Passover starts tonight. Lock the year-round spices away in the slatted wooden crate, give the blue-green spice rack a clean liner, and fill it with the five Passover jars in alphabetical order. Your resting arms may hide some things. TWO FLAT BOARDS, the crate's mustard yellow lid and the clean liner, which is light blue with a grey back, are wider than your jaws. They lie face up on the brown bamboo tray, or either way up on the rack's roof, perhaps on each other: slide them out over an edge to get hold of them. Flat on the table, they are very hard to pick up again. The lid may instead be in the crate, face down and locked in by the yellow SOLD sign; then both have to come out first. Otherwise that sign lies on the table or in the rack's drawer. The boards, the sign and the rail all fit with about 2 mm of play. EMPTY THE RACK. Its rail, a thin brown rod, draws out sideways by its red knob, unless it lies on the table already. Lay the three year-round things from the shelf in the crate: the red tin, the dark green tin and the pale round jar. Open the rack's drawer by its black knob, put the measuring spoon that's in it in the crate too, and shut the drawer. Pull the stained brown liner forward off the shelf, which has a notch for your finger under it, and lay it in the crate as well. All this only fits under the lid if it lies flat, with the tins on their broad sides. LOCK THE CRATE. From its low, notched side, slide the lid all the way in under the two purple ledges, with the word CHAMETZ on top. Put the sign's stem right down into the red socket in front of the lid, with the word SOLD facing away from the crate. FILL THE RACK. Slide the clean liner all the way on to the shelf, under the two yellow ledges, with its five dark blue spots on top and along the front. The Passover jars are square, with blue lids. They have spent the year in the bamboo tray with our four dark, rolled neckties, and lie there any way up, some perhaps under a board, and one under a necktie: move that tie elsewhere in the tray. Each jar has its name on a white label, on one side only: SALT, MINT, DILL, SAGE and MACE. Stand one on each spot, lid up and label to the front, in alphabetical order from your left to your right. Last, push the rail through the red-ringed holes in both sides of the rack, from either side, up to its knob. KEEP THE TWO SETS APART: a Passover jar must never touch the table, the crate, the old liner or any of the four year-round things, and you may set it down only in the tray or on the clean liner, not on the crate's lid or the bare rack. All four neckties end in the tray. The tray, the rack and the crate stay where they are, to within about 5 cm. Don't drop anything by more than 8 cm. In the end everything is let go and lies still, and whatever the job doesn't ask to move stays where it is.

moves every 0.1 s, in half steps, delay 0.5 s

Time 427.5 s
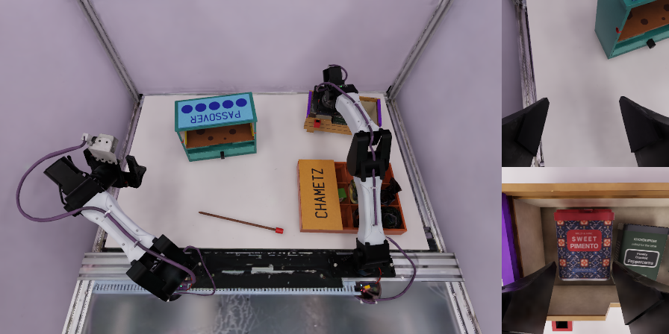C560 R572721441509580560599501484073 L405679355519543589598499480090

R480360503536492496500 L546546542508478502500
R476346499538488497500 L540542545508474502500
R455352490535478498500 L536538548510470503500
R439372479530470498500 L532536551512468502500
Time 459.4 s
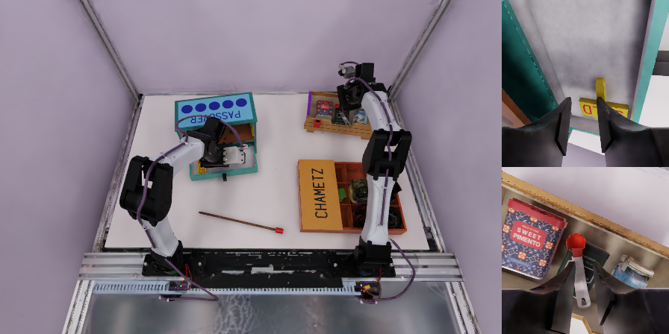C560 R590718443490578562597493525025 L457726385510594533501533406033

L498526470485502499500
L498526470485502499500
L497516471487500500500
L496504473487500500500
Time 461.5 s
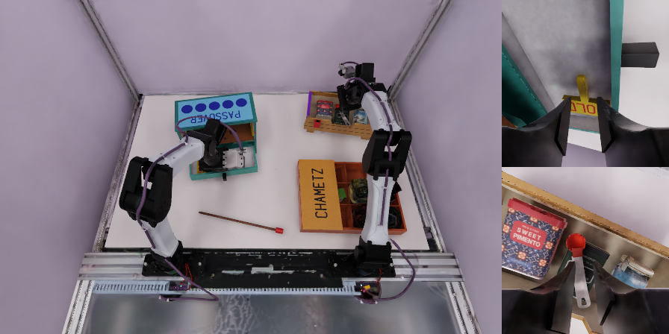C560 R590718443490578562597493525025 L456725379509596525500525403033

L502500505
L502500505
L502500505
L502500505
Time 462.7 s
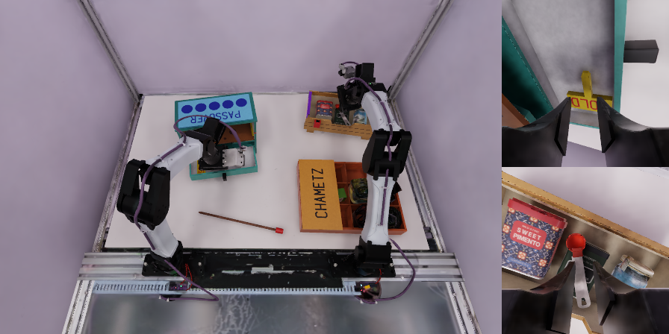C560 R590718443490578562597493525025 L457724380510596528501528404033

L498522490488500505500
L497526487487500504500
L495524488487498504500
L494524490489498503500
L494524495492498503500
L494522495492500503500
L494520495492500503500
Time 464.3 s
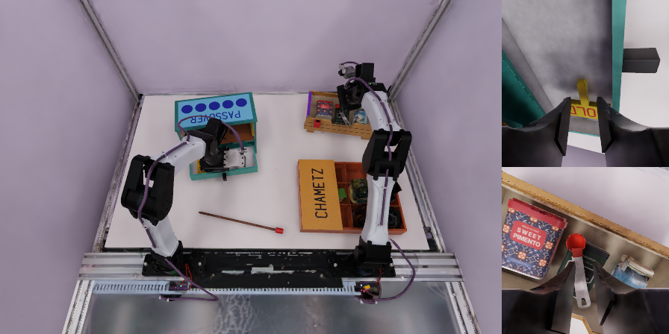C560 R590718443490578562597493525025 L457727380508597523501524403033

hold
hold
hold
L499502497
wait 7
L499504497497500501486
L499508497497500501486
L498506499499500502470
L498504504502500501479
L498502504502498501488
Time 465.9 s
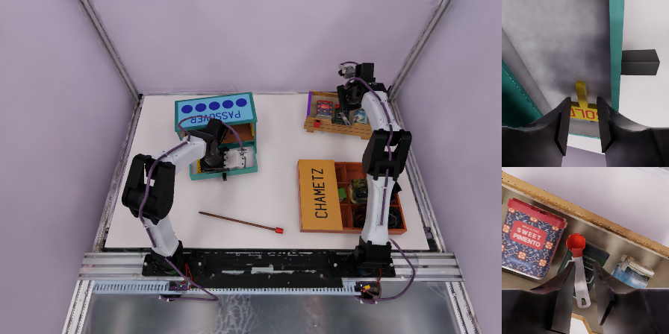C560 R590718443490578562597493525025 L457728380508597523500523403033

L499502502502498501490
L499502502502498501490
L499502502502498501490
hold
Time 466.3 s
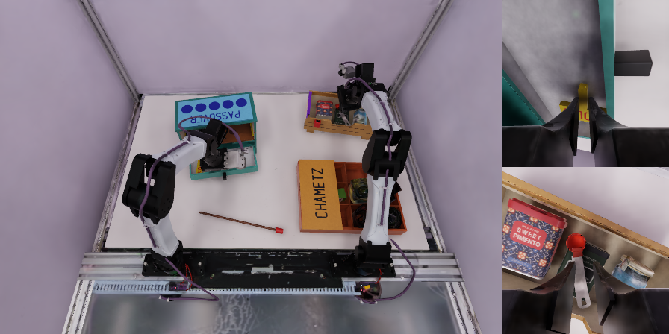C560 R590718443490578562597493525025 L457729379508597521500521402011

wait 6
L498492504
L498482504
L498462504
L497442505
L516414504498500499490
L535390502496502498490
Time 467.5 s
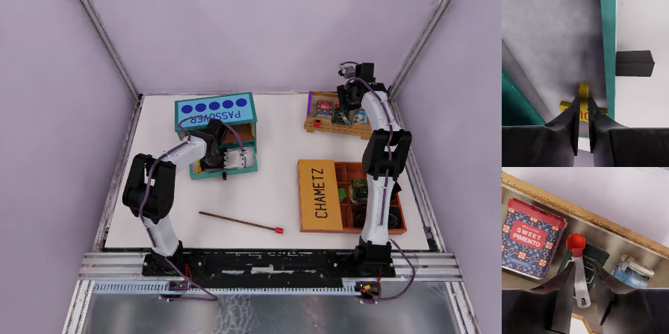C560 R590718443490578562597493525025 L457729379508597522500522402010

L556392491495502497490
L573408477490502497490
L578432462485502499490
L553458462484500501490
L554464465484498501490
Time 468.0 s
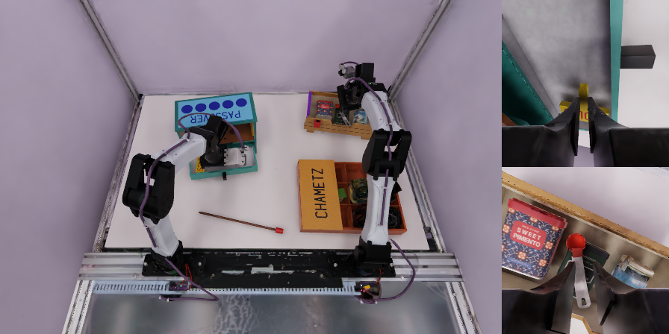C560 R590718443490578562597493525025 L458722382508597523501522403010

L560464466485498499490
L581458470486498497490
L567464471488500496490
L566472469488500496490
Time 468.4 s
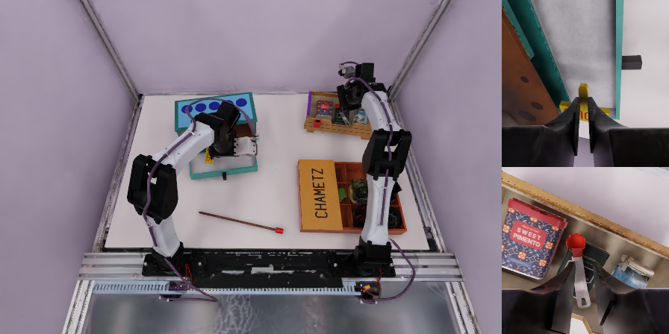C560 R590718443490578562597493525025 L471711382511597521499521402010

L565480466487498495490
L582482468487500495490
L569482471489500494490
L570490469488502494490
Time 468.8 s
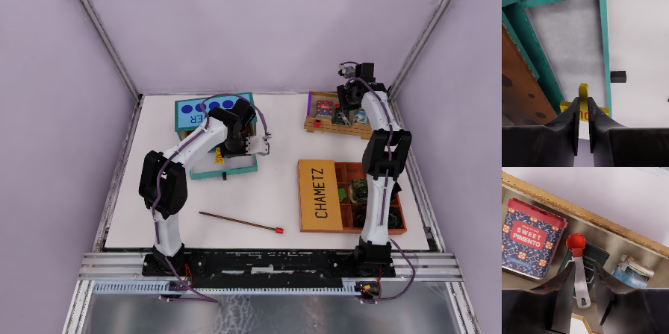C560 R590718443490578562597493525025 L481709380511598517498517401010

L568496470488500494490
L581500474488500494490
L566496473489500494490
L566504469488502494490
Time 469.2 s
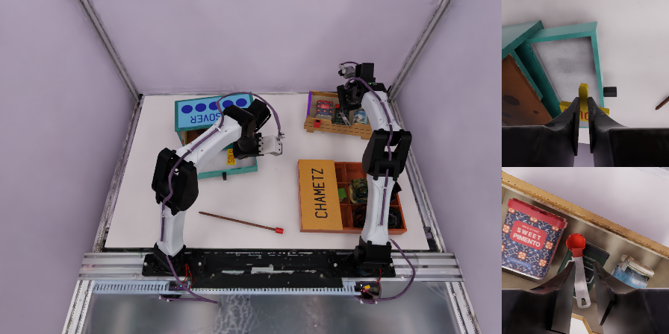C560 R590718443490578562597493525025 L492710378511598513498513401010

L561508469488500494490
L572516474488500492490
L559510477491500495490
L559518474491502495490
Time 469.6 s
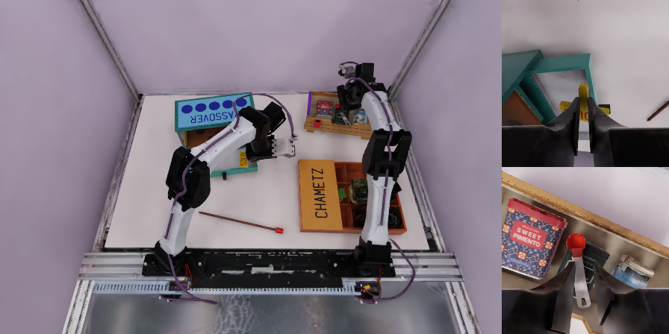C560 R590718443490578562597493525025 L503714377513599509498510400010

L558518478492502494490
L561520482493500492490
L552516482493502492490
L539520482493502492490
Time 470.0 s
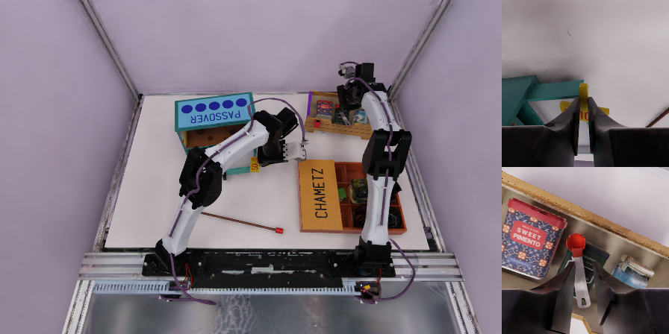C560 R590718443490578562597493525025 L511720374513599505498505400010

L524510488497502492490
L521506495500500491490
L515512492498500495490
L513508489496502495490
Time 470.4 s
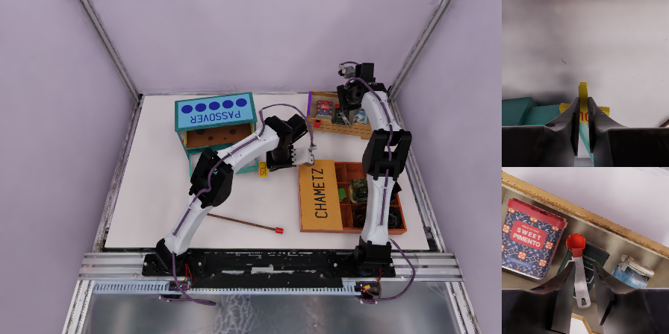C560 R590718443490578562597493525025 L518727373513599502498502400010

L513508489496502495490
L507510486496502495490
L506510485
L506510485
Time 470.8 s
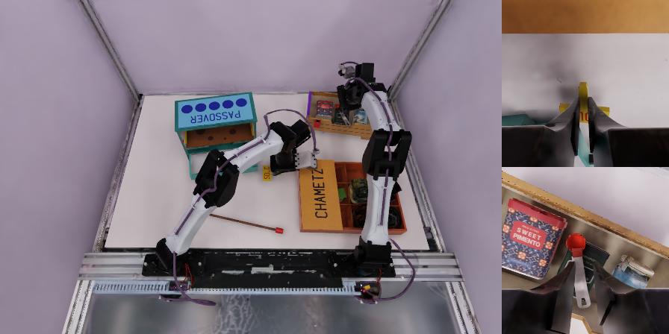C560 R590718443490578562597493525025 L520731373515599502499502400010

L510498489
L510494489
L508492488
L508492488
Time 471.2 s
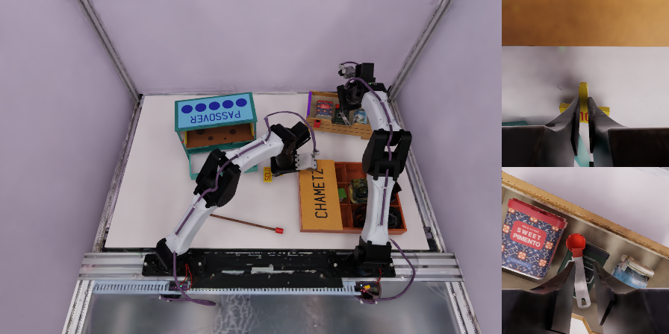C560 R590718443490578562597493525025 L520735373515599502499502400010

L508492488
L508490488
L508490488
L508490488496504498518
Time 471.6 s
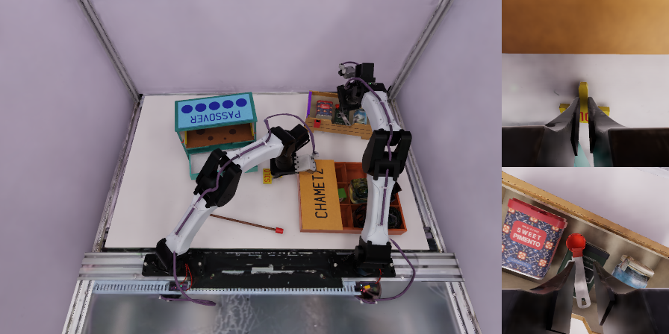C560 R590718443490578562597493525025 L520736373515599502499502400010

L506490488496504498518
L506490488496504498517
L503490490
L500492496
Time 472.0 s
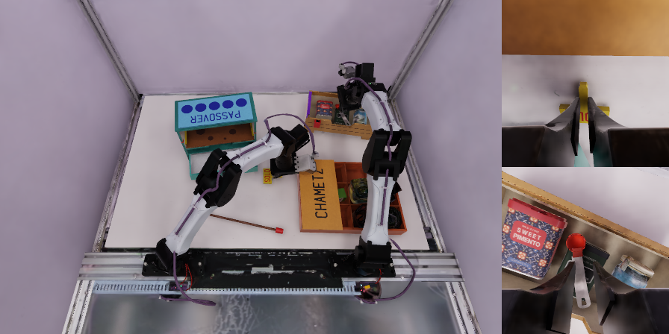C560 R590718443490578562597493525025 L521736373516599502499503400010

L496490498
L497490501
L498492504
L500492504
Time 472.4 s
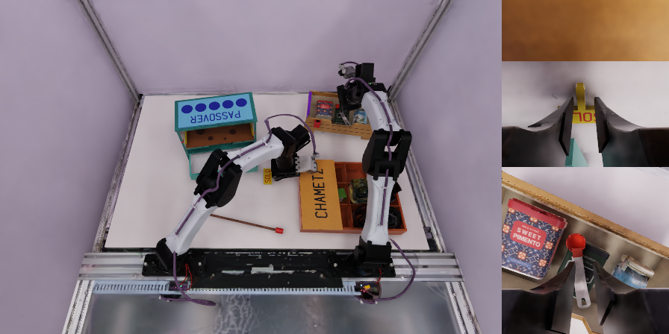C560 R590718443490578562597493525025 L522736371517599501498501400027

L502490505
L502492505
L502492505
L502492505
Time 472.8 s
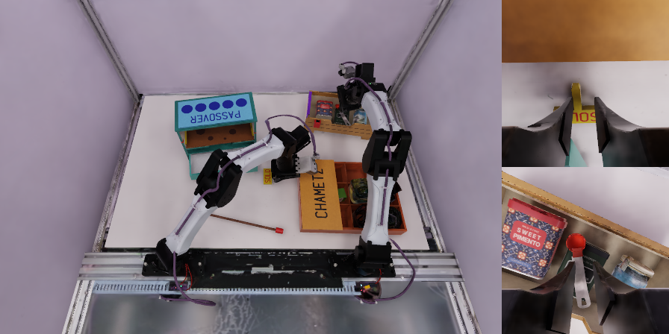C560 R590718443490578562597493525025 L521736371516599499498500400027

L502492505
L502492505
L502492505
L502492505
L502492505
L502492505
L502494505
L501496503
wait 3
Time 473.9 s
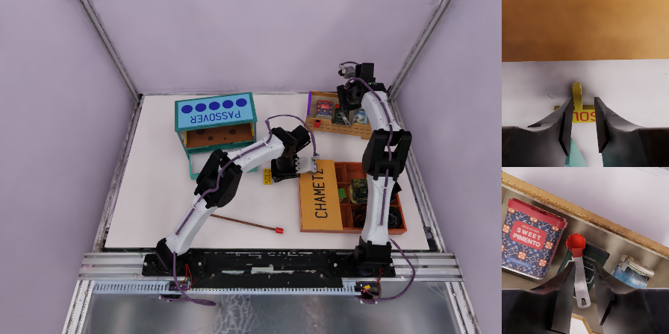C560 R590718443490578562597493525025 L521736371516599500498500400027

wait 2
R500484500503500499500 L497486501
R499468497505500498500 L498474499
R499438497513500497500 L498452499
R500408496518500496500 L496436498
R507396470514490489500 L487436491504492497500
R512384446509482482500 L476446481505486496500
R513398448507480481500 L473468477504486497500
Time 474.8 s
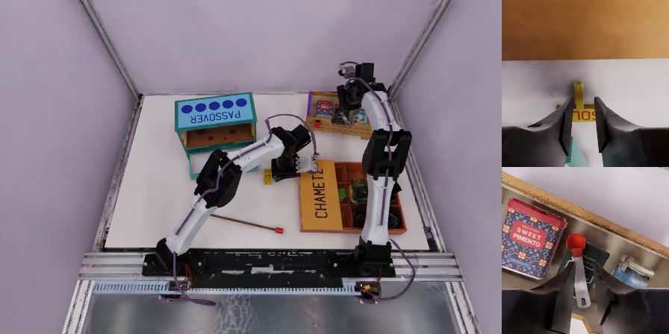C560 R590718443490578562597493525025 L522735371517599500498501400027

R513424430499474479500 L473488477505478494500
R514456413488470476500 L477508479510472489500
R516484409482472479500 L477522479507472490500
R517482403480470478515 L481514481514468487527
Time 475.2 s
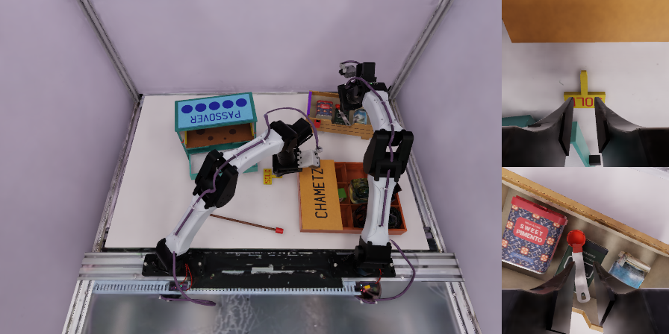C560 R590713441490577563596490527025 L522724371519598504499504400027

R520474400482468479515 L490502488519464481527
R521472403482470482511 L489506487518466482519
R522468397482468482500 L489504487517466480500
R519470393482464482500 L491506491520464479500
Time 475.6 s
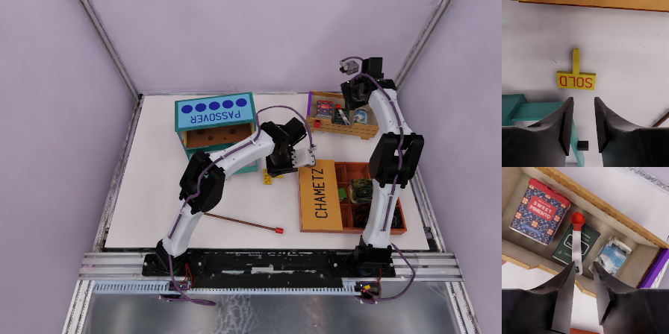C560 R591705432490579561591482538025 L515721366521597508508507401027

R514478395481466485500 L488512489516466481500
R511482388480464487500 L486512488516464481500
R509482387481462488500 L488510492520464479500
R508488389480464490500 L486512493517466480500
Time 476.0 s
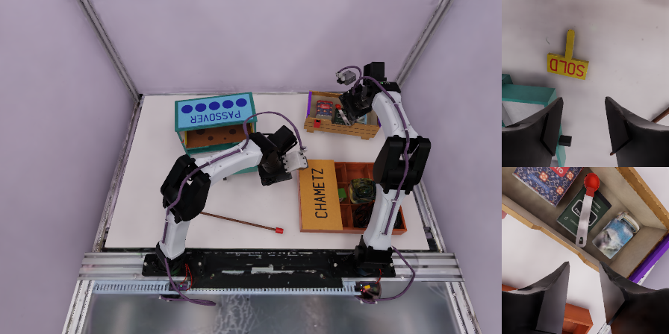C560 R593704422490584553583477551039 L511719363526594520522514403054

R505486386480462492500 L483512494519464481500
R504486387480462492500 L486510497520464479500
R502492388479462493500 L486514497519464481500
R499496380478462495500 L482514495517464480500
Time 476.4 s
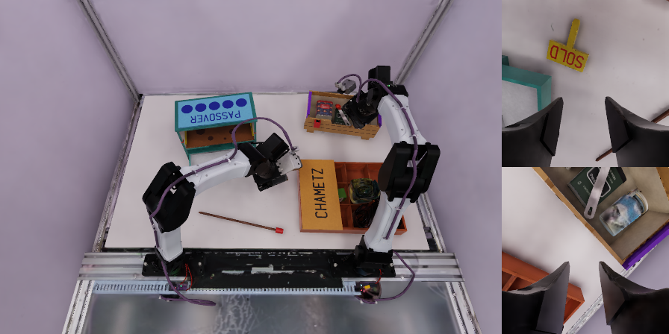C560 R595703409490589545572476565039 L507718360530590531536519409054

R497498379477460497500 L482512500519462481500
R496500381478462500500 L482514500519464481500
R495500380478460500500 L479514501519464481500
R492502376477460501500 L478516502519462481500
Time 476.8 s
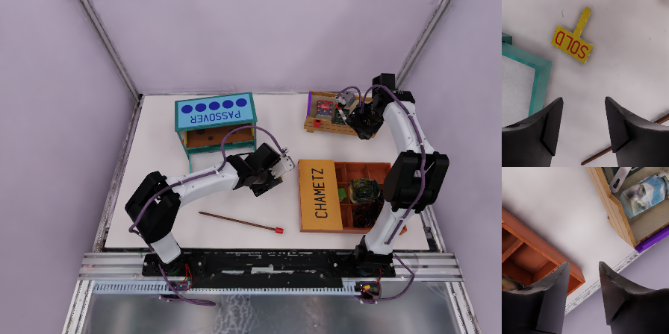C560 R596702396489593536559477578039 L503718357532585543550523417054

R489504377477460501500 L478516504519464481500
R487506374476460503500 L477516506519462481500
R485508373477460506500 L475518505520462479500
R484510375476460508500 L475518505519462481500
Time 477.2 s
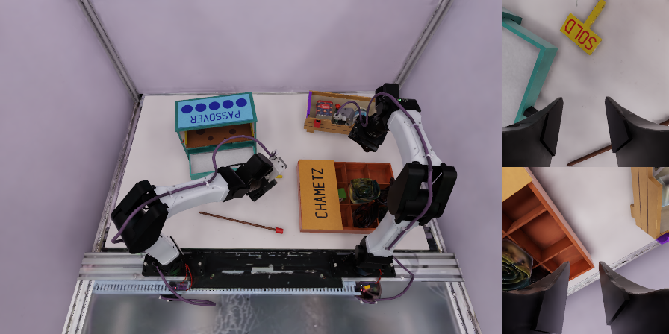C560 R597702383487595527544481588039 L499718356531578554563526427054

R482512374475460509500 L474518507520462479500
R480512373475460509500 L473516509522462480500
R478516374475460509500 L472518510522462480500
R480510400478470509500 L468520510523458478500
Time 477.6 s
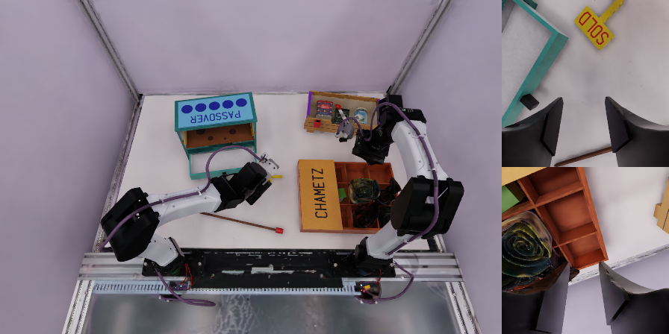C560 R596702369486597518527486595039 L495719355528571564575526439054

R483506428482482509500 L462522512526454475500
R486504452484490510500 L455524513528450472500
R487506460484496510500 L451524515531448471500
R487506460484498510500 L452520518532448469500
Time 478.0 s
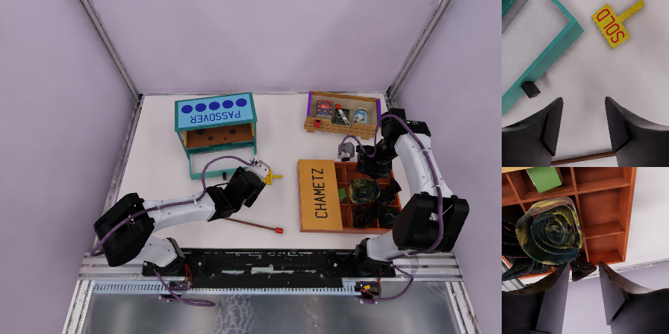C560 R595704355483598509510493599039 L490721354523563574584525452054

R489506460484498510500 L453520521534446468500
R490506463486498509500 L450526519534446470500
R492504471490500506500 L446534517533446472500
R495504479494500503500 L447530520529452474500
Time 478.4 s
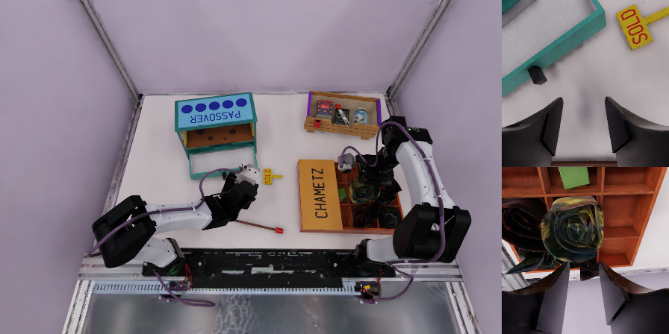C560 R595703352483598506503494600039 L484724355514554583593521471054

R496498491 L451524524529456474500
R499496497 L463514528524468481500
L468510531518476487500
L469506538513482493500
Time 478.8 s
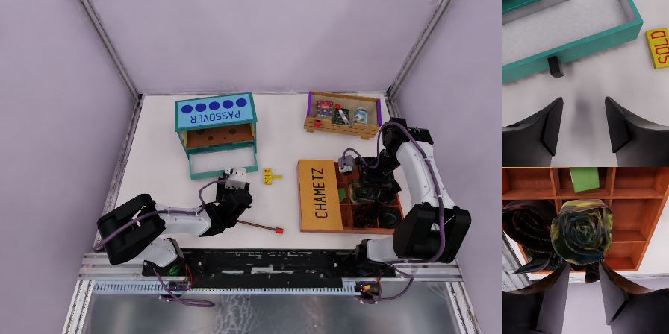C560 R594704348479598501502500600039 L478726357501541591599511494054

L471508543510488498500
L471514552510492503500
L478516561509496505500
L484514575509500505500
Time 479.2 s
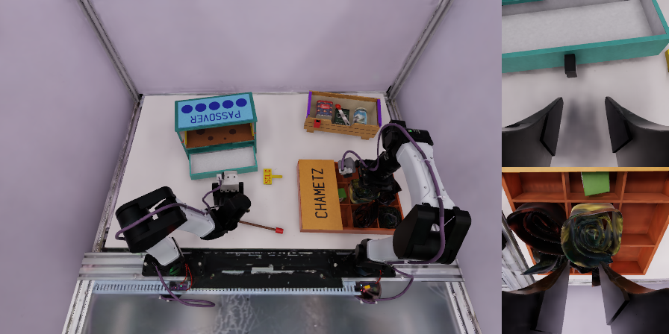C560 R593704346478598499502501600039 L475728360492532595600501508054

L491504588511502501500
L501500572510504498500
L501500572512506499500
L502500571512506499500
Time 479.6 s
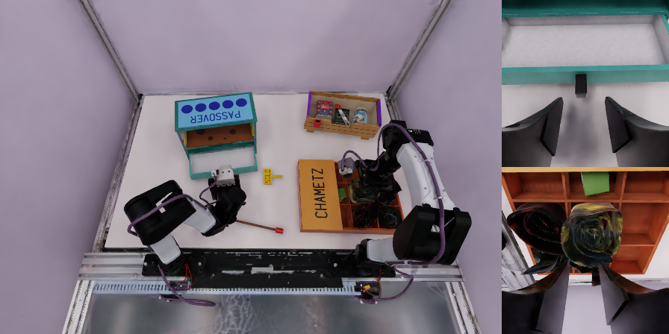C560 R593704346478598499502501600039 L471728367486527595599499515054

L499502567512504499500
L498502564510504498500
L499504554510504498500
L499506549507504499500
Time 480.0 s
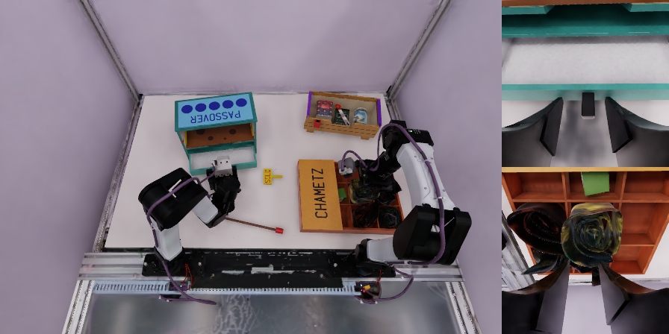C560 R593704346478598499502501600039 L469728378485524596599500515054

L499508542507502499500
L498508535505502498500
L498510530505502498500
L497512528
